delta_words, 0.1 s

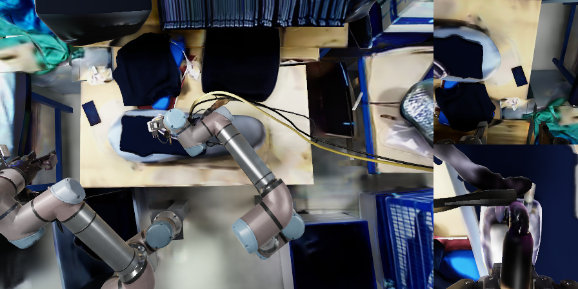R -217 1317 190, -23 97 7, -30 0 -95, 31. L -583 966 40, -3 88 47, -100 -1 -5, 62. Camera 1543, 0 100 7, 100 0 0

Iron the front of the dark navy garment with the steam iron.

R left 23 down 3 near 2 tipaway 0 close 31 L right 0 close 1
